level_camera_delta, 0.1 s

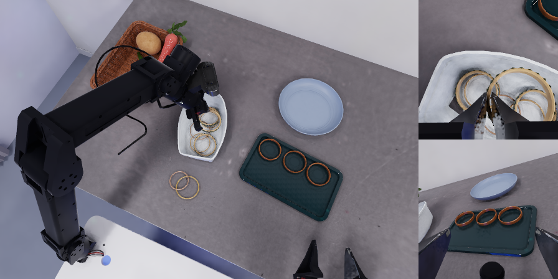R 262 646 -5, 13 18 97, 93 32 -18, 88. L -12 684 357, 48 87 10, 21 0 -98, 5. Camera 784, 0 93 36, 100 0 0

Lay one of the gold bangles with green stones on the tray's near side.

R500500500500500500501 L529491479500501499495
